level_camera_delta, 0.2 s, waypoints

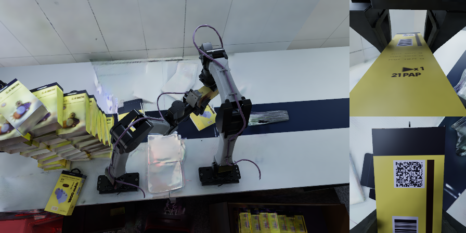R 180 736 549, 22 96 17, 65 -2 -76, 44. L 134 761 506, 74 -1 67, 67 -4 -74, 71. Camera 968, -1 89 46, 100 1 0

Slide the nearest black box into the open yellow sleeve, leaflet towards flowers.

R500500500500500500489 L500504500498500501501
